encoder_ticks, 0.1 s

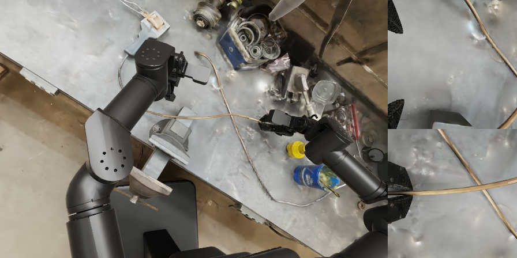R joints 107 -105 -91 -111 -22 45 43, 447 -372 34, 21 11 -97, 94 -30 17, 7. L joints 94 169 76 -47 29 7 -61, 586 0 56, -1 -38 -93, -94 31 -12, 95. Camera 311 219 905, 12 -31 -94, -4 -95 30
3263,848,1018,789,1794,2559,2539,7,3118,3966,2909,1510,2378,2131,1356,95

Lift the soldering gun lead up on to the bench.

3265,846,1034,777,1815,2600,2534,0,3130,3984,2906,1542,2373,2117,1354,94
